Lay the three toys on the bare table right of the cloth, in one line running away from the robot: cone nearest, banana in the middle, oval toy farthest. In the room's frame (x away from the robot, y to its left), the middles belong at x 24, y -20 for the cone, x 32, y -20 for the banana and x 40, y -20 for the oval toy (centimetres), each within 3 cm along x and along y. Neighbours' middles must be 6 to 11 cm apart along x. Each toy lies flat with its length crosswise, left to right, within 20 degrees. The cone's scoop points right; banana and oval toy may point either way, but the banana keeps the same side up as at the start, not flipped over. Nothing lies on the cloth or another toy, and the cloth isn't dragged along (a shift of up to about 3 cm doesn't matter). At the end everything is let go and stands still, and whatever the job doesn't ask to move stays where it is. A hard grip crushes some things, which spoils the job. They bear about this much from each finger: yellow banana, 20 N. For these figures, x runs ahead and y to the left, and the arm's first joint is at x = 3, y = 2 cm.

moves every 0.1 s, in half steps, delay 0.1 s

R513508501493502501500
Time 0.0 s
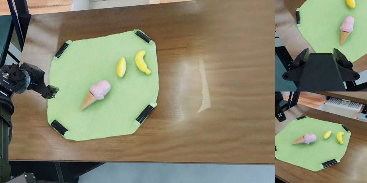C563 R412655332501594534421480558056

R525516507484506502500
R542526509480510502500
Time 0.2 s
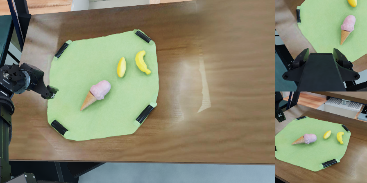C563 R411655332499595533421480557056

R555532513480514500500
R561536515480514500500
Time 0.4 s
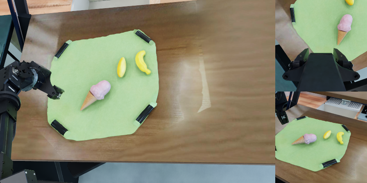C563 R415658332499597525422483561056

R563536516480512500500
R544524510487510499500
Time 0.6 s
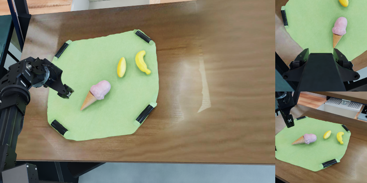C563 R420661333499598519424487563056

R538522508487510499500
R538522508485508500500
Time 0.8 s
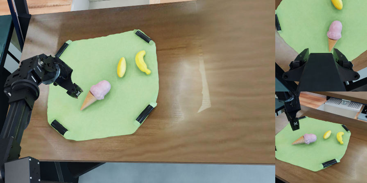C563 R424663334499599515426489566056

R540524508485508500500
R528516505492508499500
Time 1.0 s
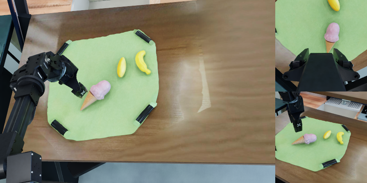C563 R427665334499599510426492567056

R524514506494506499500
R522514505494504499500
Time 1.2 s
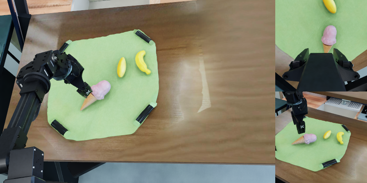C563 R429666335499600508427494569056

R522514505492506499500
R522512505492506499500
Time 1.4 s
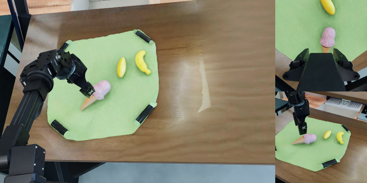C563 R430667335499600506428495569056

R519512506494504499500
R520512504494504499500
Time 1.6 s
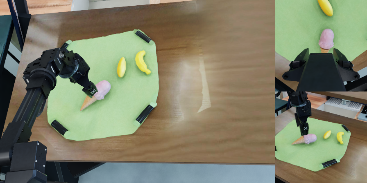C563 R432668335499600504429496570056

R520512504492504499500
R516510504494504498500
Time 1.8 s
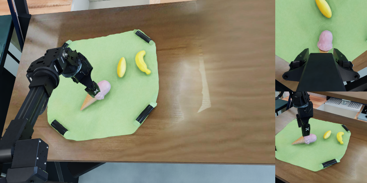C563 R433668336499600502429497571056

R510506502
R506504501
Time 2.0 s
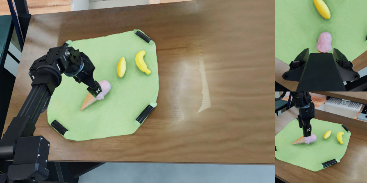C563 R434669336499600501430498571056

R506504501
R507504503
R507504503
R504502500
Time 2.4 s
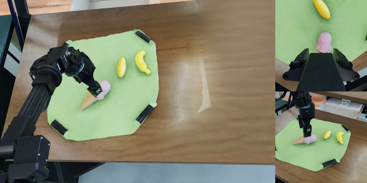C563 R434669336499600501430498571056

hold
hold
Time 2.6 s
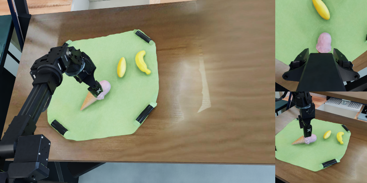C563 R434669336499600501430499571056

hold
R507522499
R512542497
R508548497
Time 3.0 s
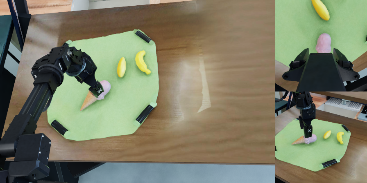C563 R435671337499600501430498572056

R505550493
R500536496499498502493
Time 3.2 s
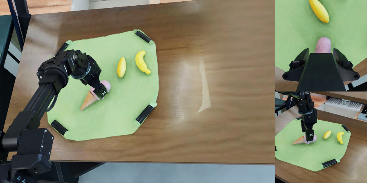C563 R436674337499600501431498572056

R500524496499500502493
R499512497500500500484
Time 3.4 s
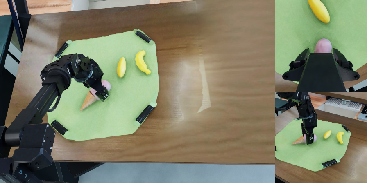C563 R436678337499600501430499572052

R499508497500500500484
R499504497500500500484
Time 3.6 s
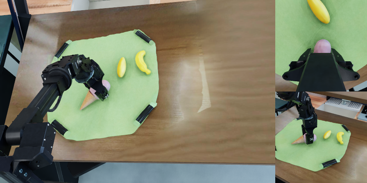C563 R436679336499600501430499572044

R499504497500500500484
R499504497500500500492
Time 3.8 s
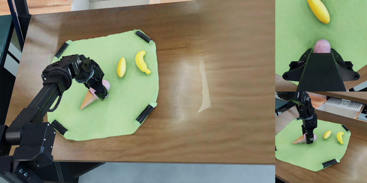C563 R436679336499600501430499572042

R497504497500500500492
R499484497500500500492
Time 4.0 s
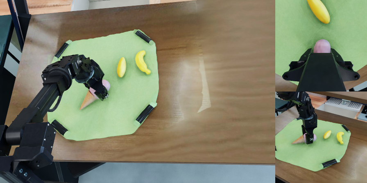C563 R436679336499600501430499572042

R498462499
R498440499
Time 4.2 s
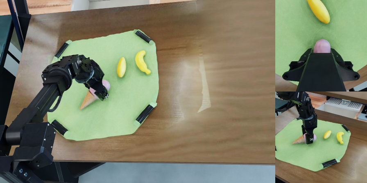C563 R436679336499600499430500572042

R499424502
R499442508508500501490
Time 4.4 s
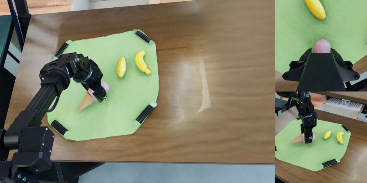C563 R436675334499600496431502572042

R499470508506498501490
R498488504
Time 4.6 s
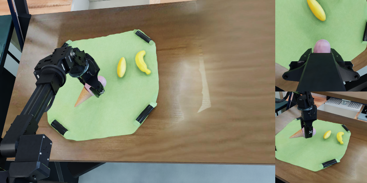C563 R436670335499600498430501572042

R498490504
R499490502
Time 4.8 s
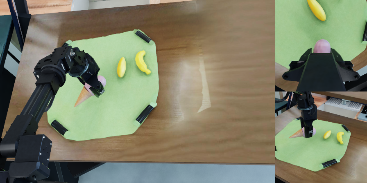C563 R436670335499600498430501572042

R499490502
R499492502
R499494502
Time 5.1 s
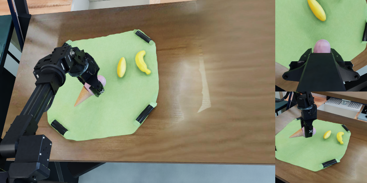C563 R436670335499600499430501572042

R499496502
hold
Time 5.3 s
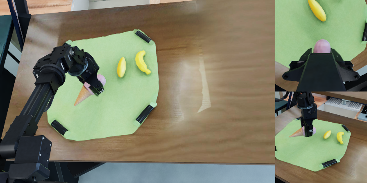C563 R436669335499600499430500571042

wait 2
R517500492500510500490
R536500483500520500490
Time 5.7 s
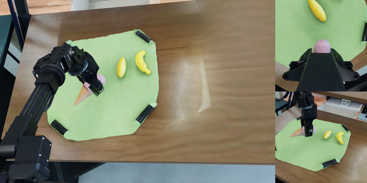C563 R436669335499600499430500572042

R555502473500526500490
R567504465500528500490
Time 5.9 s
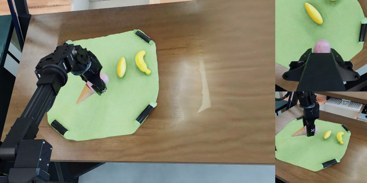C563 R440668335499600500434499575042

R570506463500530500490
R572504463502530501490
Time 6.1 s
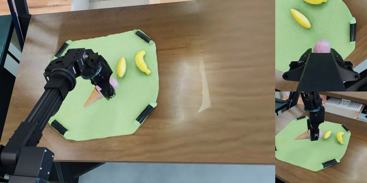C563 R444668332499600499439500579042

R573504466502530501490
R572506463500530500490
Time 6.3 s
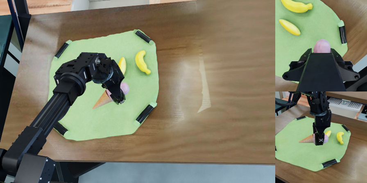C563 R453668328499600500449500586042

R572506463500528500490
R572506463500528500490
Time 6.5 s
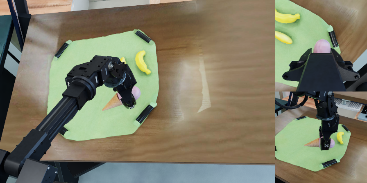C563 R457668326499600500455500590042

R572506463500528500490
R571506461500528500490
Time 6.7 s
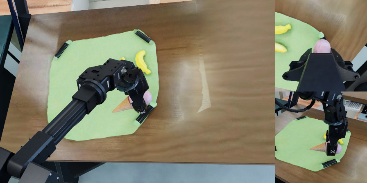C563 R466668322499600500465500594042

R571506461500530500490
R570508463500528500490
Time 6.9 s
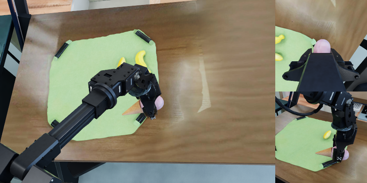C563 R472668318499600500473500596042

R572510463500528500490
R572512463500528500490
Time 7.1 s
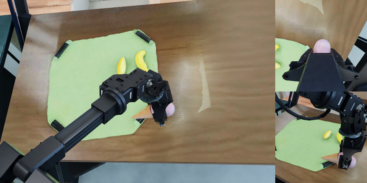C563 R478668315499600500482500598042

R571516465500528500490
R567522465500528500490
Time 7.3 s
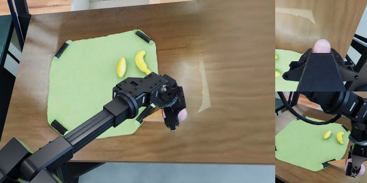C563 R485669312499600500490500600042

R545518476500518500490
R535524480499516502490
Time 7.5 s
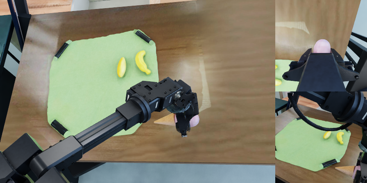C563 R490670309499600500498500600042

R533530484499516502490
R530530485500514500490
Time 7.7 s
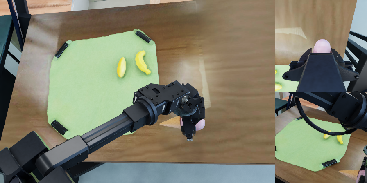C563 R493672308499600500502500600042

R525526487500512500490
R517524490500510500490
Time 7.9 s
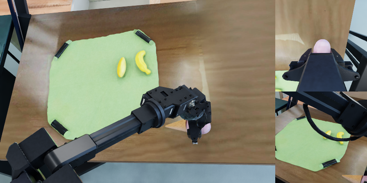C563 R495674307499600501505500600042

R511524494500506500490
R506524496
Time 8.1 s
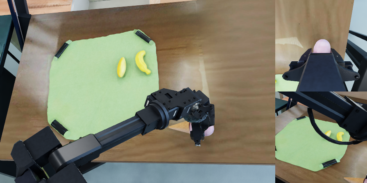C563 R497675306499600501508499600042

R504524495
R502526494497504501490
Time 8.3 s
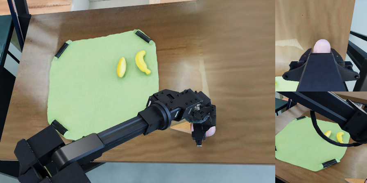C563 R498676306500600501508499600042

R502526494
R502522496
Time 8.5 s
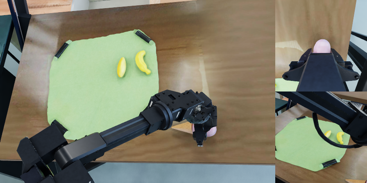C563 R498677306500600502509498600042

R502516496
R502512496
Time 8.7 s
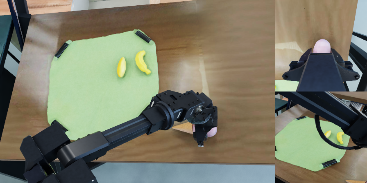C563 R499679307500600502509498600042

R500510496
R500510496
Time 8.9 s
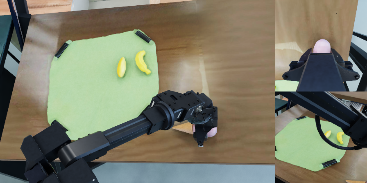C563 R499679307500600502509498600042

R502510496
R500508496
R500506496
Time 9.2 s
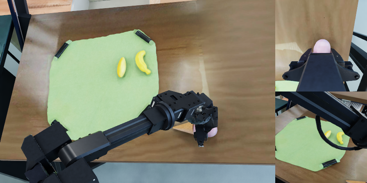C563 R499679307500600502509498600042

R499506497
R499504497
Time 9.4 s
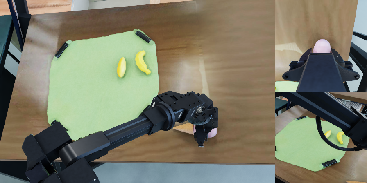C563 R499679306500600502510498600042

hold
hold
R500500500500502500515
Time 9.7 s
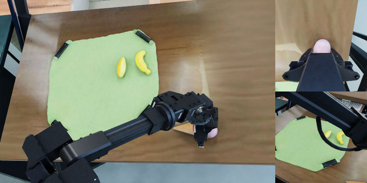C563 R499680306500600502510498600042

R500498500500502500515
R500494500500500500510
